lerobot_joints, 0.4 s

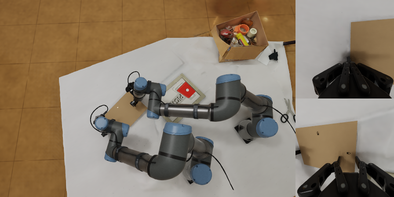R joints -39 -142 -59 -62 99 36, 599 330 46, -4 18 -98, 25 -95 -19, 53. L joints -46 -122 -100 -46 94 29, 529 603 16, -2 7 -100, 25 -97 -7, 0. Camera 294 414 1265, 23 -13 -96, -53 -85 -1
{"right_j1.pos": -39.5, "right_j2.pos": -142.2, "right_j3.pos": -59.1, "right_j4.pos": -62.2, "right_j5.pos": 98.8, "right_j6.pos": 35.7, "right_grip.pos": 61, "left_j1.pos": -45.7, "left_j2.pos": -121.6, "left_j3.pos": -99.8, "left_j4.pos": -46.3, "left_j5.pos": 93.7, "left_j6.pos": 28.8, "left_grip.pos": 0}

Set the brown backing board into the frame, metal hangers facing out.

{"right_j1.pos": -41.4, "right_j2.pos": -139.4, "right_j3.pos": -61.6, "right_j4.pos": -57.7, "right_j5.pos": 106.0, "right_j6.pos": 34.7, "right_grip.pos": 60, "left_j1.pos": -45.7, "left_j2.pos": -121.6, "left_j3.pos": -99.8, "left_j4.pos": -46.2, "left_j5.pos": 93.7, "left_j6.pos": 28.8, "left_grip.pos": 0}
